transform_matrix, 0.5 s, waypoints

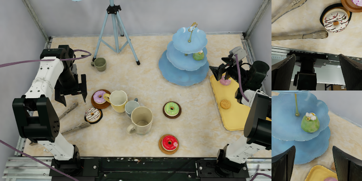R 426 -319 168, 84 53 -11, 54 -83 12, 66. L 249 308 145, -5 0 -100, 22 -98 -1, 79. Camera -172 9 979, 49 4 -87, 1 -100 -4
right matrix: 0.028 0.541 0.840 0.426 0.164 -0.832 0.530 -0.319 0.986 0.124 -0.112 0.168; gripper: 0.066
left matrix: 0.974 0.218 -0.054 0.249 0.219 -0.976 0.002 0.308 -0.052 -0.014 -0.999 0.145; gripper: 0.079

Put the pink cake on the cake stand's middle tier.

right matrix: 0.183 0.177 0.967 0.396 0.038 -0.984 0.173 -0.403 0.982 0.005 -0.187 0.107
left matrix: 0.974 0.219 -0.052 0.249 0.220 -0.976 0.002 0.308 -0.050 -0.014 -0.999 0.145; gripper: 0.080
